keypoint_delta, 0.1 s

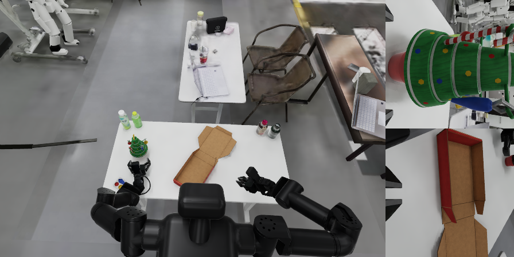R 288 1219 436, -56 71 43, 60 0 80, 15. L -336 1339 629, -16 26 95, 99 0 17, 102. Camera 1376, 1 84 55, 100 -1 0

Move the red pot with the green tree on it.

R500500500497500496502500503 L499504523504498501495498499
